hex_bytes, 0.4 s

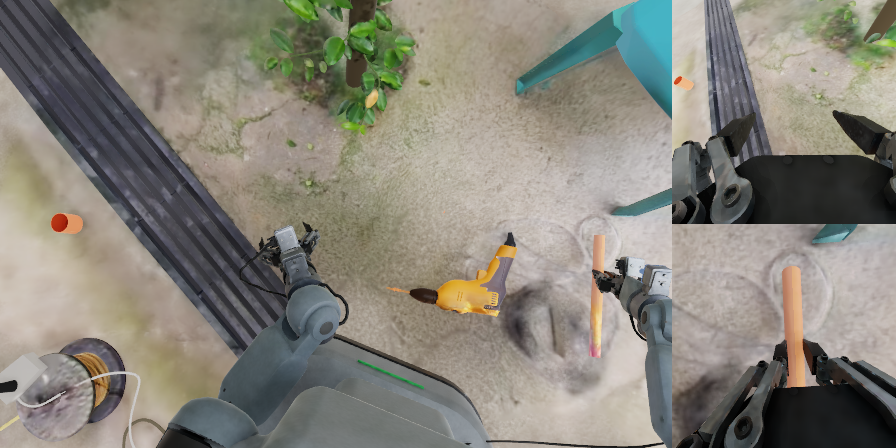R 565 1149 -33, 2 95 30, 100 1 -10, 22. L -244 937 71, -39 73 56, 91 21 37, 101. Camera 1189, -12 99 9, 99 12 0

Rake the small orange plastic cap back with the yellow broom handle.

9FB6DF6E77AB8058C7FFF7548EF79B6717D0920000
